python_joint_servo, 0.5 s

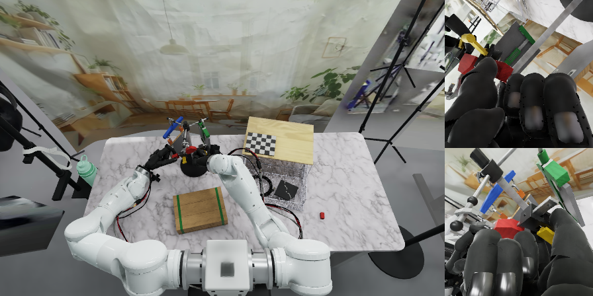R joints -61 -98 60 -89 129 -29 -66, 552 104 282, 89 -10 -44, 9 -92 39, 18, tips 5 -128 191, 19 -146 185, 11 -119 114, 15 -111 103, 21 -115 96. L joints 41 -27 -8 -76 -20 -35 23, 537 240 257, 12 -97 -19, 99 12 4, 15, tips -22 143 198, -16 154 196, -11 118 119, -7 115 105, 2 117 92. Camera -119 -7 1290, 56 2 -83, -1 -100 -3
right.servo_j([-1.066, -1.712, 1.050, -1.551, 2.258, -0.500, -1.147])
right.gripper.move(0.018)
right.move_thumb(0.005, -0.128, 0.191)
right.move_index(0.019, -0.146, 0.185)
right.move_middle(0.011, -0.119, 0.114)
right.move_ring(0.015, -0.111, 0.103)
right.move_little(0.021, -0.115, 0.096)
left.servo_j([0.716, -0.463, -0.136, -1.335, -0.352, -0.605, 0.405])
left.gripper.move(0.015)
left.move_thumb(-0.022, 0.143, 0.198)
left.move_index(-0.016, 0.154, 0.196)
left.move_middle(-0.011, 0.118, 0.119)
left.move_ring(-0.007, 0.115, 0.105)
left.move_little(0.002, 0.117, 0.092)

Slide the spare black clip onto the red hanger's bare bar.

right.servo_j([-1.063, -1.712, 1.041, -1.550, 2.249, -0.507, -1.150])
right.gripper.move(0.033)
right.move_thumb(0.000, -0.124, 0.193)
right.move_index(0.017, -0.152, 0.190)
left.gripper.move(0.000)
